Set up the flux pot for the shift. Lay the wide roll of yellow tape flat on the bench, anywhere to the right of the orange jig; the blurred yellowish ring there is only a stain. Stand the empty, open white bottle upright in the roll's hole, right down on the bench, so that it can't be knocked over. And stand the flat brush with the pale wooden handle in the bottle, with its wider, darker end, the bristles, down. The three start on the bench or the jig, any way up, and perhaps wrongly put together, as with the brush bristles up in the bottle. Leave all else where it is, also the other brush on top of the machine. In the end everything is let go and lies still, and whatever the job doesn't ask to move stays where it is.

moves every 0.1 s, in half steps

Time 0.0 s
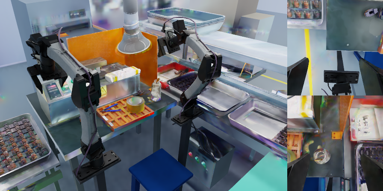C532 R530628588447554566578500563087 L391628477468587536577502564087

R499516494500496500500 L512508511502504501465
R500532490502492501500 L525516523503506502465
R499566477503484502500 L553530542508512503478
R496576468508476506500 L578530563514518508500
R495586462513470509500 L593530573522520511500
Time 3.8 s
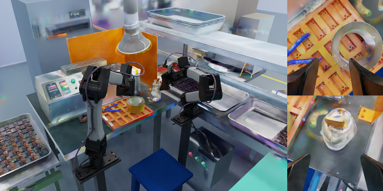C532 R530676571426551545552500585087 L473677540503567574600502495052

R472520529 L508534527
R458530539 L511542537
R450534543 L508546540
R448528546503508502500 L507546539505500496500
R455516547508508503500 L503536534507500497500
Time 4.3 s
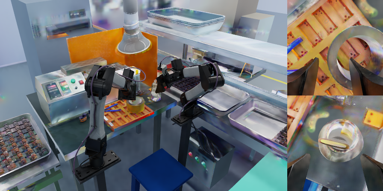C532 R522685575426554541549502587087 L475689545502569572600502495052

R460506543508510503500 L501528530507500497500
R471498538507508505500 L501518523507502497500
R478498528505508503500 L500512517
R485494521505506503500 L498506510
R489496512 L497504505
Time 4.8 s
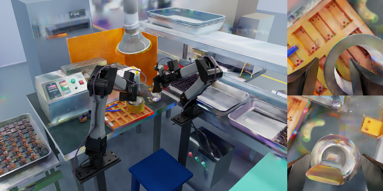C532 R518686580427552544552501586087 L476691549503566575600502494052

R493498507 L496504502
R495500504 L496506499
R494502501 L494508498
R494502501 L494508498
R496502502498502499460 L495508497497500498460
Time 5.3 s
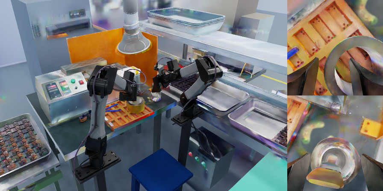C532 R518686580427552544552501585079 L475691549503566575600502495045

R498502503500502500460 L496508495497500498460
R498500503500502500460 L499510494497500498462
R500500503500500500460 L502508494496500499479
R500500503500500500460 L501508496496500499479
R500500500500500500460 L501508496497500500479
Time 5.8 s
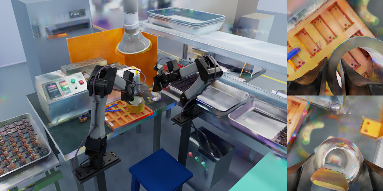C532 R517686580427552545553501585065 L475691550503566575600502495022

R500498500 L501508496
L501508496
L501508496
L501508496
L501508496
L499508494
L499506494
L501506496
L501506496
L501506496
L499506494
L501506496
L498506496
R501488498 L498498496
R501478498 L498490496
R507448500 L501470496
R511420505 L502452497
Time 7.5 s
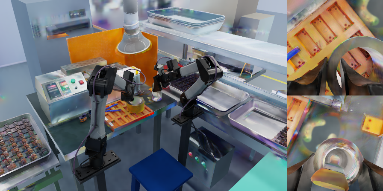C532 R518685579428555543553503585065 L475691550503566575600502495022

R525384520505496503490 L518444513
R537366531507496505490 L531436529
R548368529507492505490 L559444562503502500490
R546378518503486502490 L586452590510504497490
R534408504500484503490 L602460606512502496490
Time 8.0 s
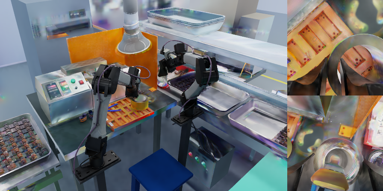C532 R527662588431552550559500581065 L481690555504571571600503491021

R521434498499482502490 L602466606514500498490
R505466486498482503490 L591470596513498499490
R496480485499484504490 L580474584509498501490
R491484489502486504490 L558476563506496502490
R489482495504488505490 L544478546504494501490
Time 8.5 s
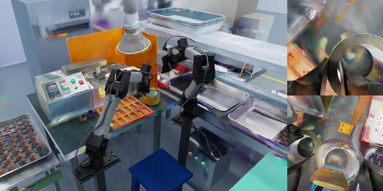C532 R531656588430555546556503583065 L501694574508569572599503486020

R488478499507490505490 L520472524506494499490
R489476502508490506490 L511448520511492498490
R490476503508492506490 L505446513511492498490
R493484503507494505490 L504446515511494498490
R496492502 L504446515511494498490
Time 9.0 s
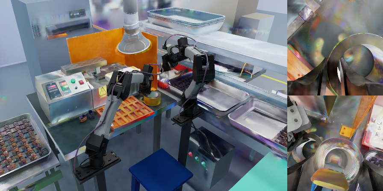C532 R530654588427552544553502585065 L502695575507570571599504487020

L506446516513494499490
L507448517514494498490
L508454516512496496490
R502498504 L506464512511498495490
R502500504 L503472510508498496490
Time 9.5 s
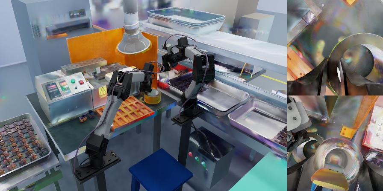C532 R530654588427552544552502585065 L502692576505569572599505489020

L501476508505500496490
L503476507505500496490
L503478507505500496490
L502482504
L502484504
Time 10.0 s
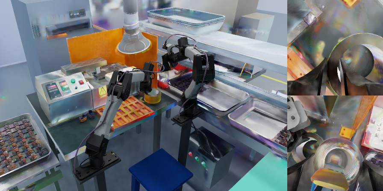C532 R530653588427552544552502585065 L503691576504568573599505490020

L502484504
L502484504
L502484504
L502484504
L502486504
L500486503
L500486503
L500490503
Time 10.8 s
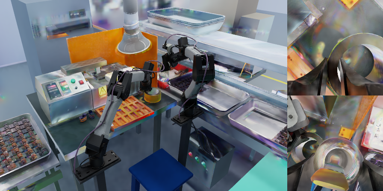C532 R530653588427551544552501585065 L503689577505567574599504490020

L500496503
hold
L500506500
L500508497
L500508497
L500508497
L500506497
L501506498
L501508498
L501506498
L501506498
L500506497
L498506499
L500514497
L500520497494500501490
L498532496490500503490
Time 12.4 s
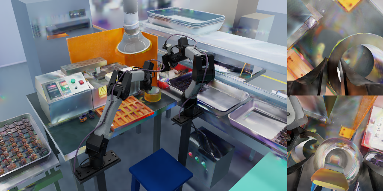C532 R530654588427552544552502585065 L503688577505566575599504490020

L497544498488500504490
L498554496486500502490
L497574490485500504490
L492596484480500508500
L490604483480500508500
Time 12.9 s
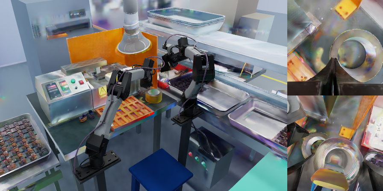C532 R530654588427552544552502585065 L504684579507564577599501490000

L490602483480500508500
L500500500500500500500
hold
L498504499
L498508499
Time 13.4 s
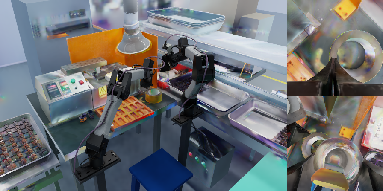C532 R530654588427552544552502585065 L505683580507563577599501490000

L498508496
L500508497
L498508496
L498508496
L499504492500502500540
L499498487504504501540
L500490473510508500533
L499478460517512500505
L501464450526518498500
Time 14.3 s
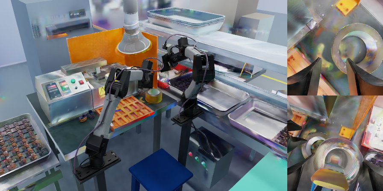C532 R530654588427552544552502585065 L502683575509561579599500489043

L510448448536522498500
L516440443541526497500
L522436437546530498500
R485504494 L523436433548532497500
R469510488 L521434429550532499500
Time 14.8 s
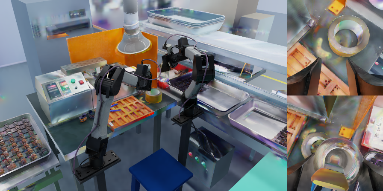C532 R530654588427552544552501585065 L502673560522543588597501476043

R440520475 L520434431550532499500
R415526464 L518434429550530499500
R418532471500508503490 L518446444542526500500
R433536484501514506490 L515460454534522500500
R463528508504520505490 L514476473523516502500
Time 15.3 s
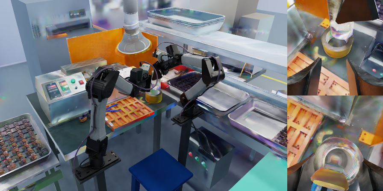C532 R515664577425555537546502589065 L503662549535520592593505464043

R480518518504518505490 L511496481514510505500
R490496525507516507490 L509506487508508506500
R492486521507512507490 L508514489503506507500
R493484517505508506490 L506518487501506508500
R494486513504508505490 L505520486500506507500
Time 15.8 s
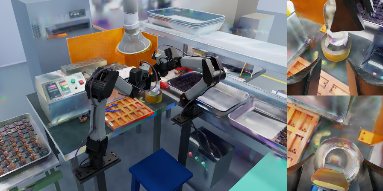C532 R514667579427554542550501586065 L504660549537516592592507462043

R493488510504506505490 L504518488500504507500
R493488510504506505490 L503512492
R493490507502504504490
R495492504
R496496502
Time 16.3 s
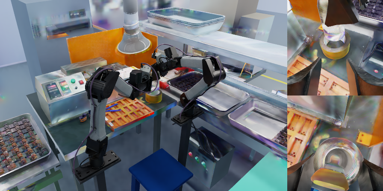C532 R514666580427552544553501585065 L505662548538517591591509460043

hold
hold
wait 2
R499504502
R498508503
R498518503
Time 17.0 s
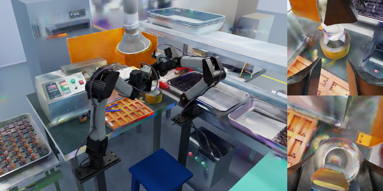C532 R513665580427551545553501585065 L505662548538517591591509460043

R496530502
R497540500
R499540502
R499530502
R499524502
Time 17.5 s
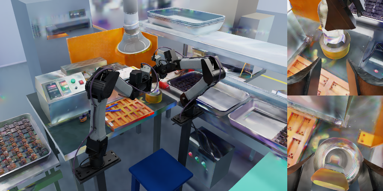C532 R513670580427552545553501585065 L505662548538517591591509460043

R499518502
R499514502
R500512500
R500514500
R501514498
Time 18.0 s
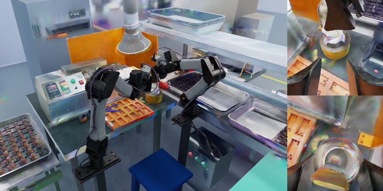C532 R513670581427551545553500585065 L505662548538517591591509460043

R501514498
R501514498
R501510498
R501504498
hold
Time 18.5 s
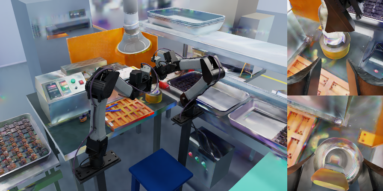C532 R513672581427552545553501585065 L505662548538517591591509460043

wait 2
R500502500
R500506500
R500512500
R500518500
R500528500
R499534502
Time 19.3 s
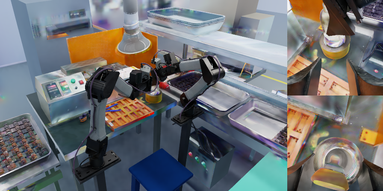C532 R513676580428553544553501585065 L505662548538517591591509460043

R499544502
R498546503
R498540503
R497530505507500505490
R495518507507500505490
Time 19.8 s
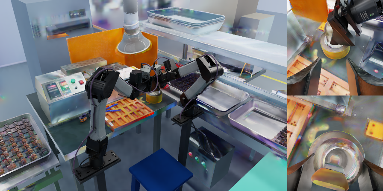C532 R514686579428554544553502585065 L505662548538517591591509460043

R494510508505500503490
R497506505
R499504502
R500504497
R501506498
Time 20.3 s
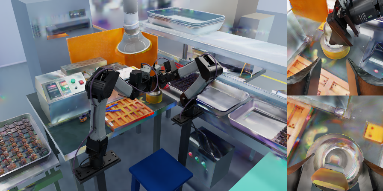C532 R513686580427552545553501585065 L505662548538517591591509460043

R501506498
R501506498
R501506498
R501506498
R501506498
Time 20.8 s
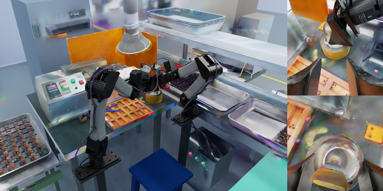C532 R513686580427551545553500585065 L505662548538517591591509460043

R502506497
R502506497
R502504497
R502504497
R502504497498500499522
R502504497498500499522
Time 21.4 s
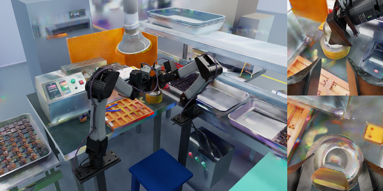C532 R513686580427551545553500585075 L505662548538517591591509460043

R502504497498500499520
R502504497
R502504497
R502504497
hold
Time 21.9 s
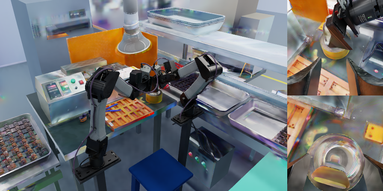C532 R513686580427551545553501585086 L505662548538517591591509460043

R507496493
R515492489
R531478478
R543470467497498498500
R555464460495498497500
R558464455493496495500
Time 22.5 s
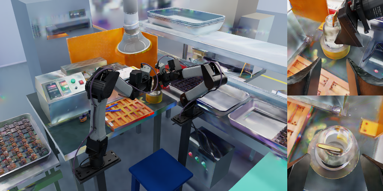C532 R520681577428549548555500583086 L505662548538517591591509460043

R558452463494498498500
R557436472498500503500
R557418489503510510500 L505502511
R556410500507518515500 L509502521
R555400509509522519500 L518506547
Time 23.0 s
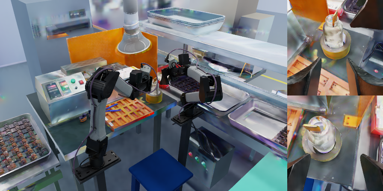C532 R532669577432545558565501576086 L505662548538517591591509460043

R553394515511526522500 L530508572
R551394519510528524500 L533514589
R545394517512528525500 L531520588
R532410510509520521500 L524518573
R523424506509514519500 L516516560
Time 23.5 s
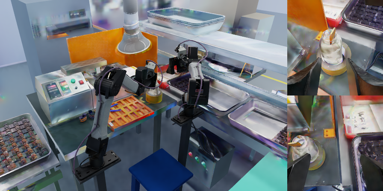C532 R545652584444531577581504558086 L512663561538516591591509460043

R508446499508506513500 L506514541
R501460496506500509500 L500512527
R495464494507496505500 L497512518
R495466494508496503500 L497512518
R496466495508498503500 L497510518
